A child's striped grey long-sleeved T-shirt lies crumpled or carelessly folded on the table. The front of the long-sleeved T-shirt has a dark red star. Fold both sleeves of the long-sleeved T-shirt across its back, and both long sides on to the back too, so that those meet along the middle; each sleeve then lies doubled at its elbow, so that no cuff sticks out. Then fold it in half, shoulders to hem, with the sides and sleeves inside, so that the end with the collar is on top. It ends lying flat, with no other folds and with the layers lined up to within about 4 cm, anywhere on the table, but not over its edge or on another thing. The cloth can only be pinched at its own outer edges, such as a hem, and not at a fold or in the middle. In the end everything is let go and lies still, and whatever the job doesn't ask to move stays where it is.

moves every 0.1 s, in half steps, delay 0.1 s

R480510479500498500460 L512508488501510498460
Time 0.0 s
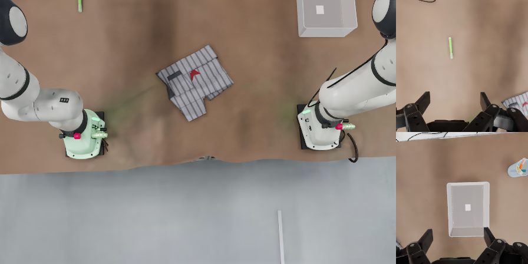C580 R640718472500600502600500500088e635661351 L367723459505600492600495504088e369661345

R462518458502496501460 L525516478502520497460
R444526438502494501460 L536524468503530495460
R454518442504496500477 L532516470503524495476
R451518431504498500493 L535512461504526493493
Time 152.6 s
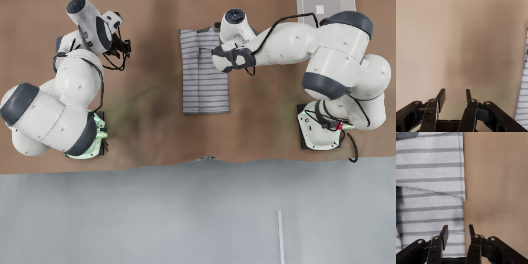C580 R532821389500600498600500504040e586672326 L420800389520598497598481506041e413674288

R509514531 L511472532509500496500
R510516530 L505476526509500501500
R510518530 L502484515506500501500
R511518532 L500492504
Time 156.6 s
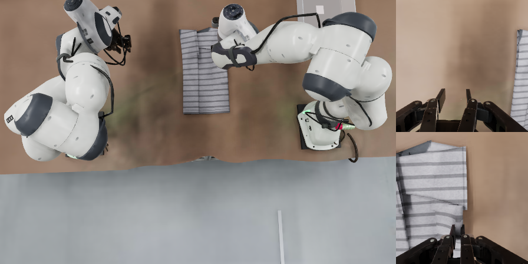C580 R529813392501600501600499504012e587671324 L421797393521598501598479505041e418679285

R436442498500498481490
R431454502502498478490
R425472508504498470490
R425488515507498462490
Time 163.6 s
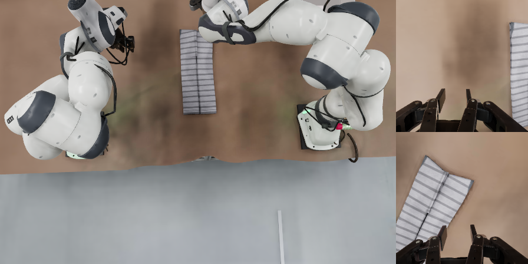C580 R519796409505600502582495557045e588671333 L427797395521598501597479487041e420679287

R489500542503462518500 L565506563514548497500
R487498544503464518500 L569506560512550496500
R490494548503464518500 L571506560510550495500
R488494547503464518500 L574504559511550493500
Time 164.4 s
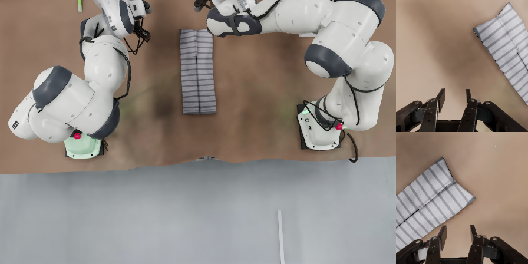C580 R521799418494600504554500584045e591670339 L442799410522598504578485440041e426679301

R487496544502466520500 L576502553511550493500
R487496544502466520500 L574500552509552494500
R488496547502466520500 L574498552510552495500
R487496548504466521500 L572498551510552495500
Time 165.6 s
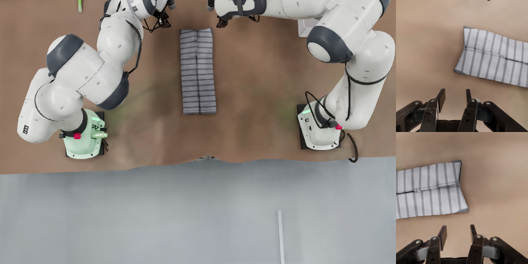C580 R524802428478598500505502600045e595671348 L468800429531595503521496402041e431682322

R476496539502492513500 L518512516503520507500
R474498538500492512500 L518512513503518507500
R476498539500492512500 L516514512503518507500
R476500539500492512500 L514516511503516507500
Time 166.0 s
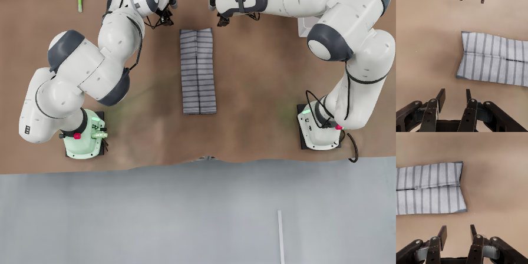C580 R524802430476597499499501600045e595671350 L471799431532595503514498401041e431682325

R476500539500492512500 L512518512502516508500
R476502539500494512500 L511520513502516508500
R476502537498496511500 L505520510500512507500
R475502534499500509500 L500522507499508509500
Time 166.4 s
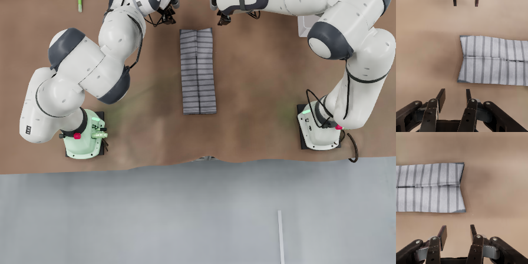C580 R525801431474597499494500600045e596671350 L474799433533594503507500400041e431683326

R475502534498500508500 L496522502499506509500
R473502533498502508500 L496522500498506511500
R475502534498502508500 L496522500498504511500
R479502531499502506500 L496522500497504510500
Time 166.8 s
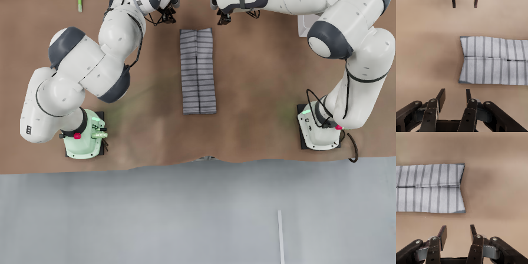C580 R524802432473596497494501600045e595672352 L474799433532595503506501400041e431683327

R482500526 L497520501498502508500
R485496514 L499514502
R490494505 L499508502
R495494497
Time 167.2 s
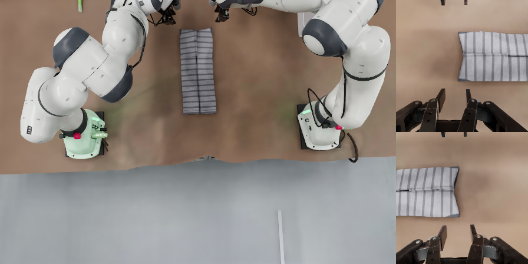C580 R521802435471596497495501600045e593674354 L473802433529596502504500400041e432685327

R500494496
R503496495 L501494498
R505496496 L501494498
R505496496 L501496498
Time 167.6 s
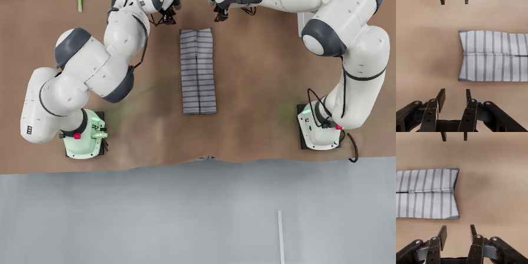C580 R521802435471596498495501600045e593674354 L473802433528596502505500400041e433686327

R505496496 L499496497
R505496496 L499496497
R505496496 L499496497
R505496496 L499496497
R505496496 L499496497
R505496496 L499496497
R505498496 L499496497
R505500496 L499496497
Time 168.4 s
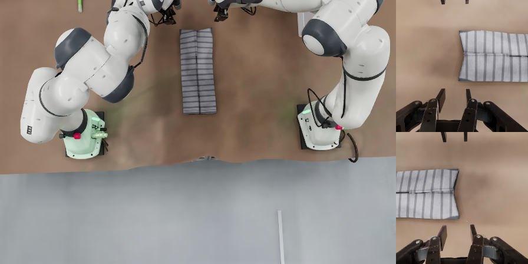C580 R521802435471596498495501600045e593674354 L473802433528596502505500400041e433686327

R505500496 L500496496
L500496496
L500496496
L500496496
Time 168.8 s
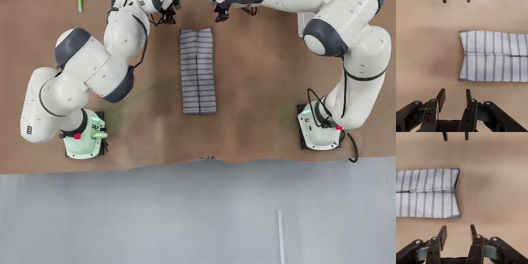C580 R522802435471596497495501600045e594674353 L473802433528596502505500400041e433686328

L500498496
L500498496
hold
hold
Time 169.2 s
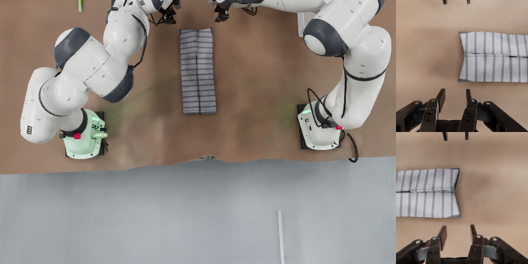C580 R522802435471596497495501600045e594673353 L474801433529596501505500400041e433685328

L498502496
L498502496
L498502496
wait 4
Le482482515
Le462466531
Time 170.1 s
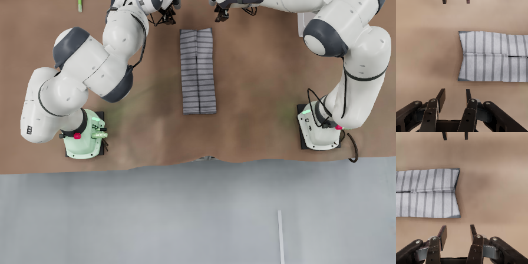C580 R521802435471596497495501600045e594673353 L473802433529596501505500400041e432684328

L503500502e443452547
L506496506e429446560
L503490507499498495500e420446566
L499490506e418452565
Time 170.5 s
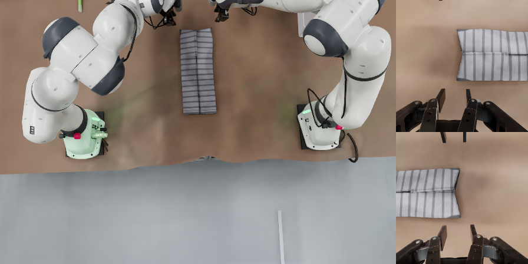C580 R521802435471596497495501600045e594673353 L474802433528596501504500400041e424679334

L498494503e421460562
L498504499e427470559
L498514496e432480559
L498518496e433486560
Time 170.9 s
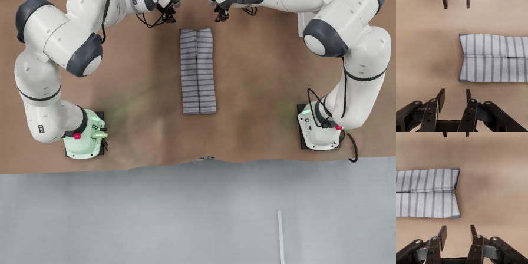C580 R521802435471596497495501600045e594673353 L474799433530595501504500400041e412672343

L497518498
L496512502
L498506503
hold
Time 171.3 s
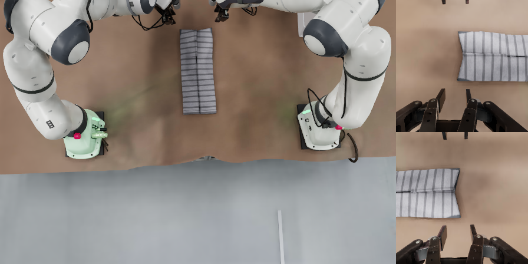C580 R521802435471596497495501600045e594673353 L473802433529596501505499400041e406671348

L504500500
hold
L498500503
L495500504
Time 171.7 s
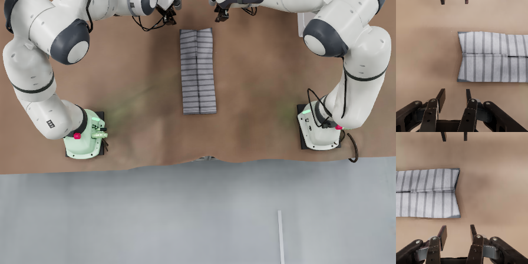C580 R521802435471596497495501600045e594673353 L474802433529596501505500400041e406671349

hold
hold
hold
hold
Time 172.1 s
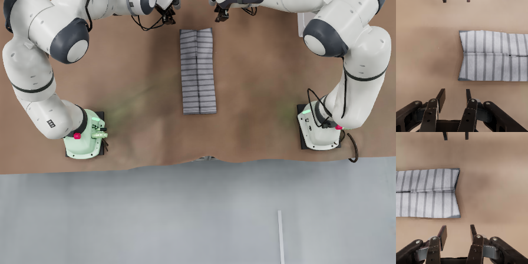C580 R521802435471596497495501600045e593674353 L473802433529596501505500400041e406671349

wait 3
R483526497502500501495 L521522496
R466550491503502499495 L540546492
R460558490 L545556492
R452568490 L548574498
R449564495 L547580507
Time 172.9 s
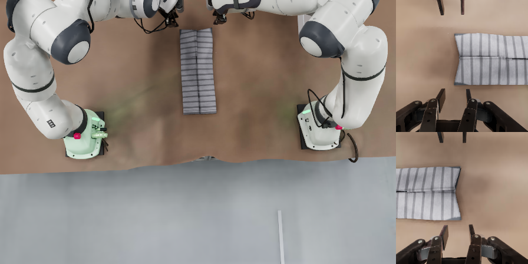C580 R519808432473596499494499600040e590676354 L477805430528596501503500400041e408673350

R454550503500504504500 L543572514
R457544509499504506500 L540566519
R462538509499504506500 L535560519
R464532509497502505500 L531556519
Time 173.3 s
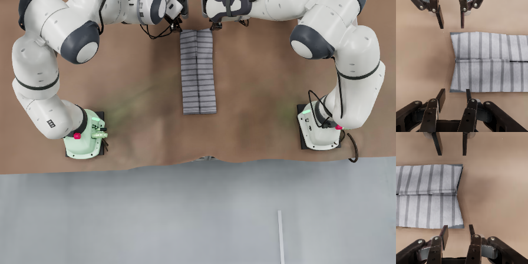C580 R516816432474596500495498600040e586681355 L481813429528596501503500400041e412677352

R469522509497502505500 L526546518
R471520508496502507500 L524542519
R473518510498502508500 L521540520
R474520508498502508500 L521540520
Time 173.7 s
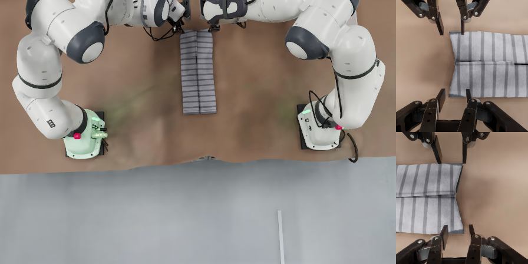C580 R514819432474597500495499600040e584683356 L482816429527596501504500400041e414679354

R474520508498502508500 L521542520
R474522508498502508500 L520544517
R476520509498500508500 L519542519
R478514510496500507500 L517536518
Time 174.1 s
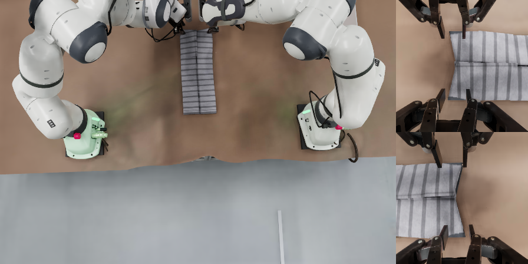C580 R513822431474597500496498600040e582685357 L483818429527596501505500400041e415680354

R479508511496500507500 L515530518
R479504511496500507500 L515526518
R480502509496500507500 L514524515
R481502507496500507500 L512522514
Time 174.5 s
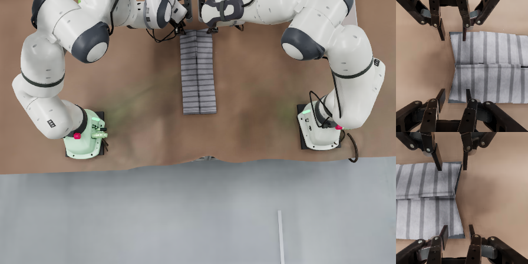C580 R513822432474597501496498600040e582686357 L484820430528596501505499400041e416682355

R485504505496500507500 L508518510
R491504504 L505510508
R496502500
hold
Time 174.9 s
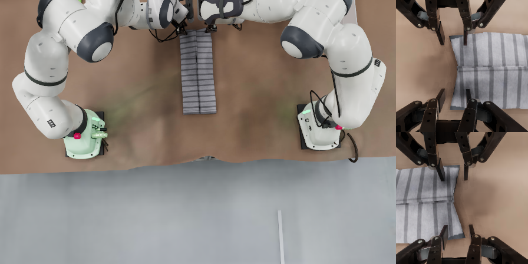C580 R511823433471596499496500600040e582687359 L485823432529596501505500400041e418684357

R499500495 L498496496
R500500496 L497496493
L497496493
L497496493
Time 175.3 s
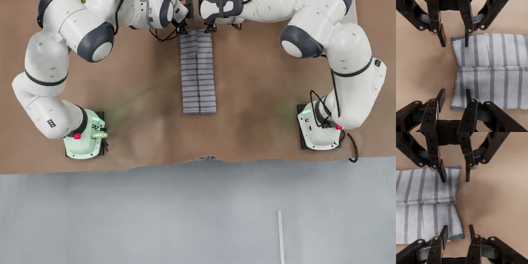C580 R510823433471596499496500600040e582687359 L485823432529596501505500400041e418685357

L497496493
L496496495
L496496495
L496496495
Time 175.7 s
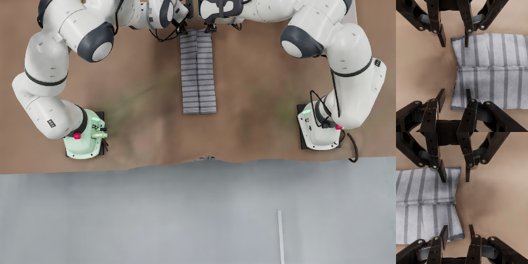C580 R510823433471596499496500600040e582687359 L486823432529596501505500400041e418685357

L496496495
L496496495
L496498495
L496498495
L496498495
L496496495
L498496496
L499498497
